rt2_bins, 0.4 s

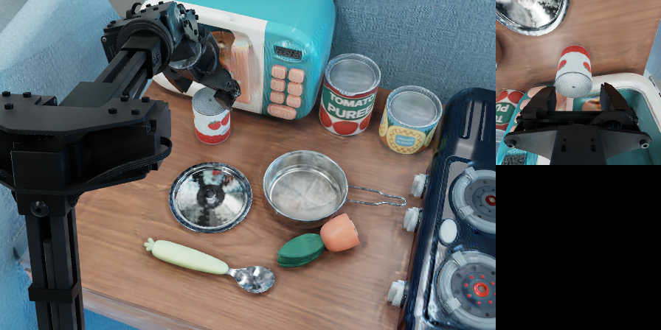R 443 126 76, 37 -6 -93, 14 99 -1, 52. Camera 13 -113 627, 52 22 -82, 40 -92 0

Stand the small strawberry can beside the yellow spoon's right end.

0 128 128 123 128 128 128 0
